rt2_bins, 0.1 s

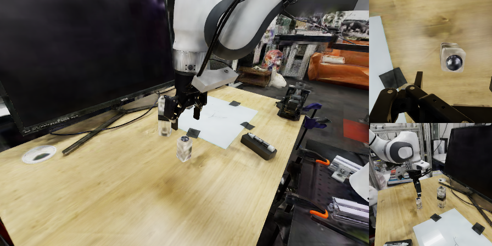R 535 205 126, -1 0 -100, 19 98 0, 88. Camera 281 606 416, 46 -72 -52, -82 -57 5

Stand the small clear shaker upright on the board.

0 127 130 119 128 128 126 45
